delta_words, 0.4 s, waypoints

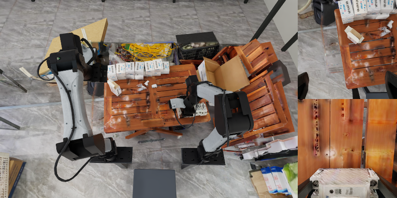R 172 866 372, -32 94 -7, -17 1 99, 68. L -234 580 411, 0 90 44, 100 1 -2, 98. Camera 883, 0 89 46, 100 0 0

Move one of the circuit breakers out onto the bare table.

R left 21 up 78 away 3 cw 1 close 6 L right 0
